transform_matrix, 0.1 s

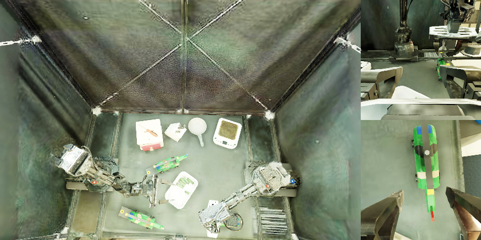R -215 -183 147, -1 -42 -91, -100 8 -3, 61. L -107 35 198, -2 -100 -10, -100 2 -1, 62. Camera -216 -3 1244, 43 1 -90, 3 -100 0
right matrix: -0.088 -0.996 -0.006 -0.215 -0.904 0.082 -0.419 -0.183 0.418 -0.032 -0.908 0.147; gripper: 0.061
left matrix: -0.013 -1.000 -0.023 -0.107 -0.095 0.024 -0.995 0.035 0.995 -0.011 -0.095 0.198; gripper: 0.062

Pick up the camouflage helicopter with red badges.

right matrix: -0.032 -0.999 -0.005 -0.223 -0.900 0.031 -0.434 -0.192 0.434 -0.009 -0.901 0.147; gripper: 0.063
left matrix: -0.014 -1.000 -0.023 -0.107 -0.095 0.024 -0.995 0.035 0.995 -0.012 -0.096 0.198; gripper: 0.063
